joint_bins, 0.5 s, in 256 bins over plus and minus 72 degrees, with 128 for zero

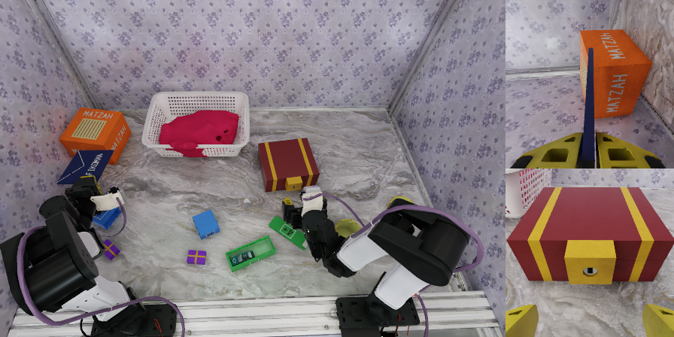R joints 46 95 13 58 36 14, 300 -139 76, 94 12 -32, 12 -99 0, 67. L joints 34 87 18 57 28 95, 342 455 139, 97 12 -19, -19 -3 -98, 6. Camera -122 35 848, 57 -4 -82, -4 -100 2

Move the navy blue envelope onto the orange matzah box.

128 128 128 128 128 128 186 135 132 138 133 131 127 0
